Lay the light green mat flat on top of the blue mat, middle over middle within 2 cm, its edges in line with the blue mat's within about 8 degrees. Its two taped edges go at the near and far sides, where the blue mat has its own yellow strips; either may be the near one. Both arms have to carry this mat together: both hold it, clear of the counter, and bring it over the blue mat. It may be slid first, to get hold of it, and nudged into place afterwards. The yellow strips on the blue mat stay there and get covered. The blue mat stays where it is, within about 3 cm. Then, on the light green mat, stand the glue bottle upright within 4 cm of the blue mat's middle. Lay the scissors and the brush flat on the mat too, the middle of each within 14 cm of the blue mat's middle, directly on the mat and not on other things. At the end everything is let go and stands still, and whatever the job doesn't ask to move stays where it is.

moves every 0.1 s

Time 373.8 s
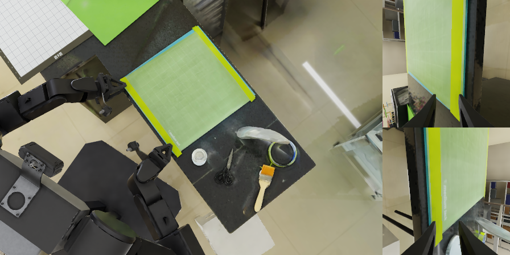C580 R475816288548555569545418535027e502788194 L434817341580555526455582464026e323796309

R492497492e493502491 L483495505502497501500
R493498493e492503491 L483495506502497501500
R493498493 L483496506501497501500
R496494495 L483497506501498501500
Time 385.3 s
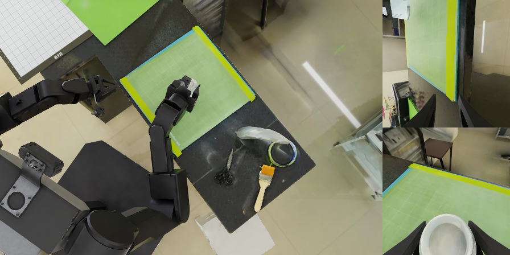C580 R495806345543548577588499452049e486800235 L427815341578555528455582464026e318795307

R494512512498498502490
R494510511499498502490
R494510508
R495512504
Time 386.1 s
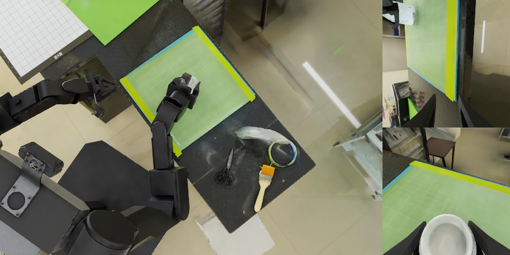C580 R495810348541548577589498454049e486800237 L427815341578555528455582464026e318795307

R493511501499500503490
R493510501499500503490
R493509501499499503490
R494509500499499503490
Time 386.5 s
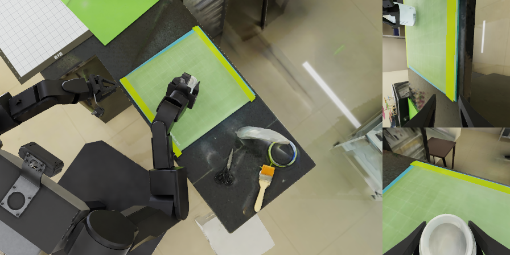C580 R494810348541548578589499455049e486800237 L427815341578555528455582464026e318795307

R495509500
R496506500
R496505500499500501538
R498503499499500501538
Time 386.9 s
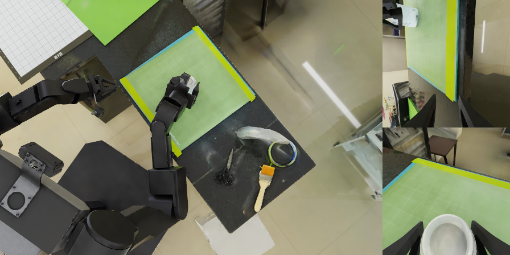C580 R493811348540549578589500455067e485801237 L427815341578555528455582464026e318795307

R500501500500500500528
R500501499500500500508
R500502499
R500502499
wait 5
R495494490
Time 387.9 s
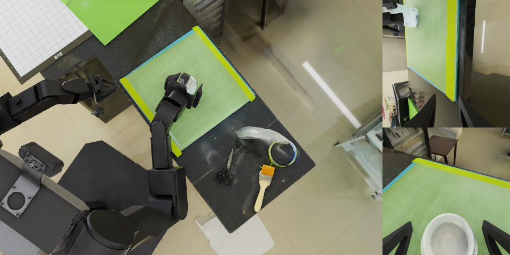C580 R493812348539550577589500455084e485801236 L427815341578555528455582464026e318795307

R490487480
R484478473
R485473471502499498500
R486472471503499498500
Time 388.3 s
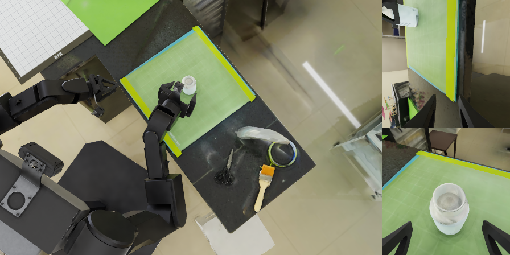C580 R487807338539552576589501454084e484802230 L427815341578555528455582464026e318795307

R490479468502498498500
R494486464
R499491461500499498500
R500494461500498499500
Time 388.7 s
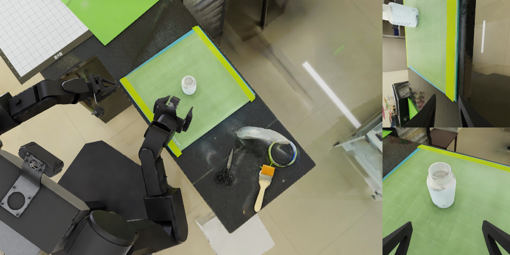C580 R484805324537553576590500456084e486803218 L427815341578555528455582464026e318795307

R503494462500498499500
R504497461499498500500
R503496476e501496474
R504494477e500496473
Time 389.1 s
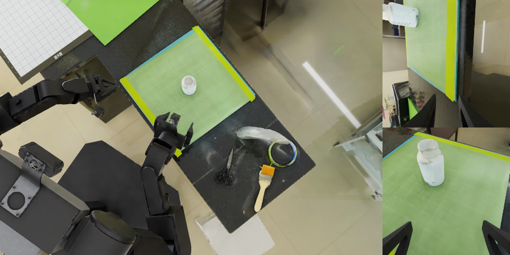C580 R485807311535555576591499459084e488800204 L427815341578555528455582464026e318795307

R505495471501499500500
R502499462499498500500
R506497473
R503495477500499500500
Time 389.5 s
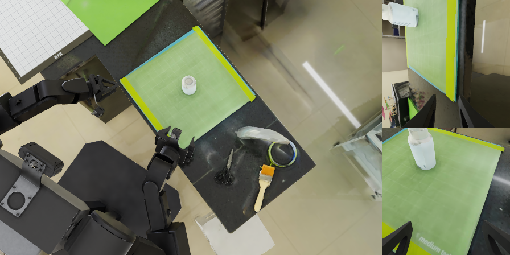C580 R486808300533558575592499460084e490796192 L427815341578555528455582464026e318795307

R503495473501498501500
R505498461499498499500
R505499473
R505495478500498499500
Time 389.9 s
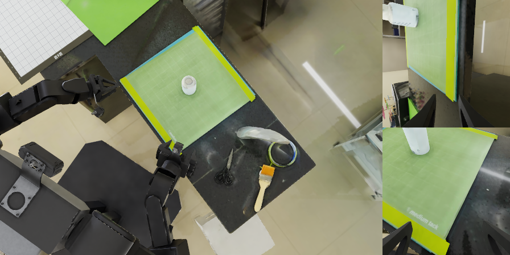C580 R487810289531559574593500462084e492789179 L427815341578555528455582464026e318795307

R508494475501498500500
R512499462497498499500e507467459
R517501463497498499500e509462461
R521497469499498500500
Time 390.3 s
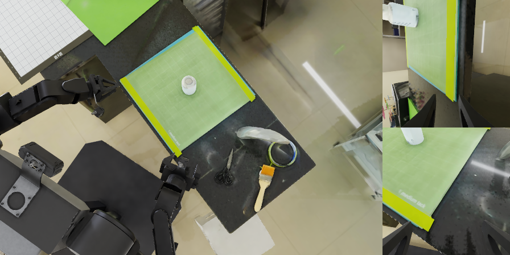C580 R491811276526562574594502465084e495778167 L427815341578555528455582464026e318795307

R524498469497498498500
R530498473497498498500
R531501477497497499500
R538502479497498497500
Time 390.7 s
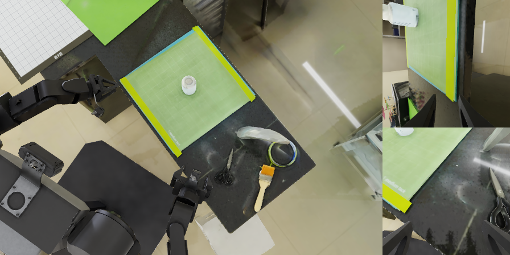C580 R501811267522564574595503469084e501761159 L427815341578555528455582464026e318795307

R541504483496499498500e513466492
R539504487496499498500
R537501492498500498500
R529502493498500498500
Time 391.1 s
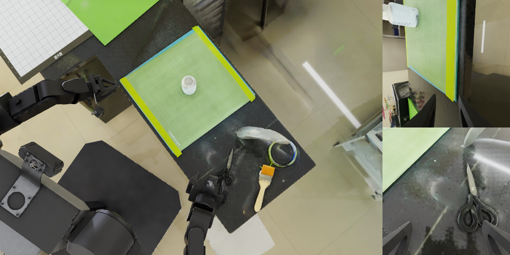C580 R513813262521567572596502471084e506751157 L427815341578555528455582464026e318795307

R519501495
R514501497499500499500
R513500498
R517498499499499498500
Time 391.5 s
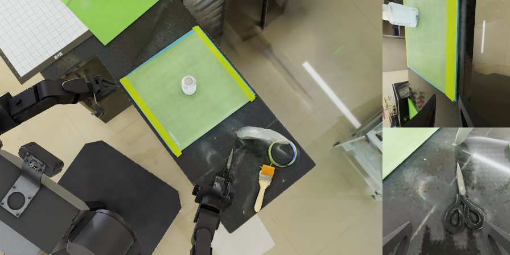C580 R517814261520567571596502471084e507749158 L427815341578555528455582464026e318795307

R515498499
R512498500
R512498500
R512498501499500499500
